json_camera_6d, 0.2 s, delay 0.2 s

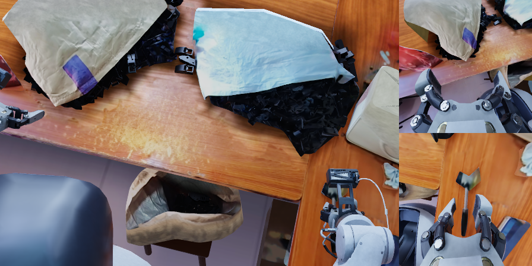R 332 180 1353, 1 -19 98, 100 2 -1, 39. L -411 -77 1288, 40 -42 81, 87 44 -21, 126. Camera 1364, 0 -39 -92
{"right": {"position": [0.332, 0.180, 1.353], "rotation": [0.019, -0.982, -0.190, 1.000, 0.021, -0.009], "gripper": 0.039}, "left": {"position": [-0.411, -0.077, 1.288], "rotation": [0.272, -0.791, -0.547, 0.873, 0.442, -0.206], "gripper": 0.126}}

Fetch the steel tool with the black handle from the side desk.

{"right": {"position": [0.332, 0.183, 1.363], "rotation": [0.018, -0.982, -0.189, 1.000, 0.020, -0.009], "gripper": 0.032}, "left": {"position": [-0.411, -0.077, 1.288], "rotation": [0.272, -0.791, -0.547, 0.873, 0.442, -0.206], "gripper": 0.126}}
